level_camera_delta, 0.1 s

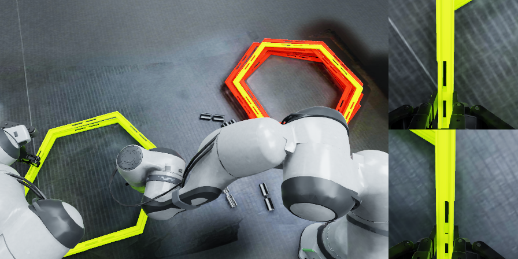R -160 988 262, 1 100 3, 97 -1 -23, 25. L -621 989 368, 3 100 4, 97 -2 -23, 24. Camera 1029, 0 89 46, 100 0 0

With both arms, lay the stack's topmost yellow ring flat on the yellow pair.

R495510504499500501475 L499506498499500500476
